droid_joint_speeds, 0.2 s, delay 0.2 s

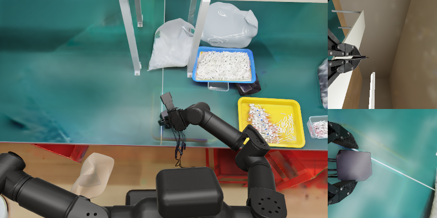R joints -50 -17 65 -79 -98 55 -54, 467 18 29, 31 15 -94, 44 -90 0, 79. L joints -91 68 -23 -62 41 40 11, 508 829 812, 71 68 21, 69 -72 0, 8. Camera 63 59 1277, 34 -1 -94, 2 -100 1

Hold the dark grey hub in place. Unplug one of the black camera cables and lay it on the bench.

[0.00, 0.00, 0.00, 0.00, 0.00, 0.00, 0.00, 0.44, 0.58, 0.28, -0.18, -0.79, 0.64, 0.27, -0.81, 1.00]
